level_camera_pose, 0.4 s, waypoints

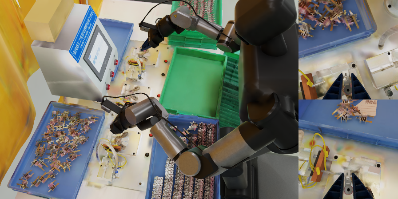R -36 1123 1170, -67 74 -3, -4 0 100, 12. L -153 1124 685, -50 82 27, 47 0 88, 13. Camera 1192, 0 80 59, 100 0 0
R491781542433574497496500600012 L462781421450582527547500588013

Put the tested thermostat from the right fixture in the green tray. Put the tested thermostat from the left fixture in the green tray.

R514767537433574493489500599000 L481766434460582542572500569000
